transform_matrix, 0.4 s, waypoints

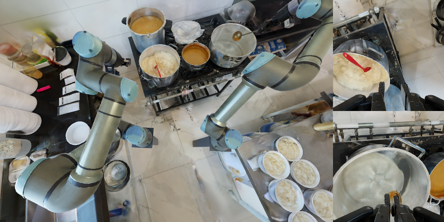R 756 -531 319, 22 31 -93, -27 93 25, 7. L 373 366 409, 47 2 -88, 0 100 2, 27. Camera -70 92 971, 29 3 -96, 4 -100 -2
right matrix: -0.937 -0.274 0.216 0.756 -0.201 0.930 0.308 -0.531 -0.285 0.246 -0.926 0.319; gripper: 0.007
left matrix: -0.883 -0.004 0.469 0.373 0.004 1.000 0.015 0.366 -0.469 0.015 -0.883 0.409; gripper: 0.027

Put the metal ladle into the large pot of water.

right matrix: -0.935 -0.280 0.218 0.756 -0.212 0.934 0.289 -0.553 -0.285 0.224 -0.932 0.316; gripper: 0.000
